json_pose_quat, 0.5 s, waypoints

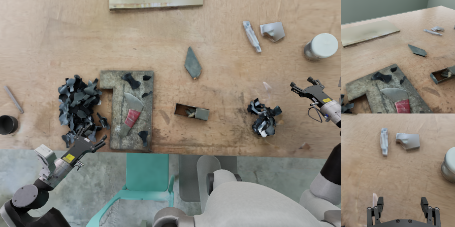R 459 -320 118, 78 25 -58, 28 -96 -4, 69. L 253 527 254, 69 -43 -58, -52 -86 1, 69. Camera 301 192 855, 4 8 -100, -1 -100 -8
{"right": {"position": [0.459, -0.320, 0.118], "rotation": [0.082, -0.880, -0.117, -0.452], "gripper": 0.069}, "left": {"position": [0.253, 0.527, 0.254], "rotation": [0.128, 0.858, -0.235, 0.439], "gripper": 0.069}}

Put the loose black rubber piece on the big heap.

{"right": {"position": [0.414, -0.359, 0.097], "rotation": [0.098, -0.882, -0.174, -0.427]}}
